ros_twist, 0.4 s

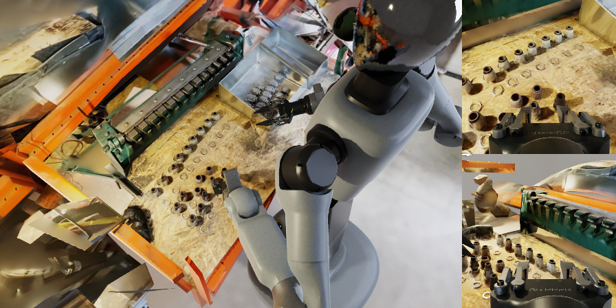R 325 -35 194, 64 71 -29, 76 -65 8, 46. L 288 200 112, 63 -32 -71, -46 -89 -1, 38. Camera -148 619 1277, 35 -38 -86, -74 -67 0

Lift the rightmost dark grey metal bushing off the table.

right_twist: {linear: {x: 0.008, y: 0.085, z: -0.002}, angular: {x: 0.02, y: -0.10, z: 0.18}}
right_gripper: {position: 0.046}
left_twist: {linear: {x: -0.004, y: -0.043, z: -0.024}, angular: {x: 0.00, y: 0.03, z: -0.06}}
left_gripper: {position: 0.038}
